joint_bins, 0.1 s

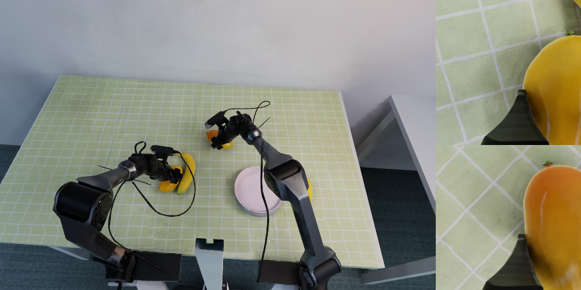R joints 29 137 -119 11 51 -22, 485 9 31, 25 29 -92, 73 -68 -1, 63. L joints -17 92 -44 -14 27 8, 303 190 40, 27 -19 -94, -21 -97 14, 59. Camera -120 0 952, 53 2 -85, 6 -100 2

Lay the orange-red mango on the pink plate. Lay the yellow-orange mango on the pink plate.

128 128 127 128 129 128 57 128 127 127 129 130 127 46
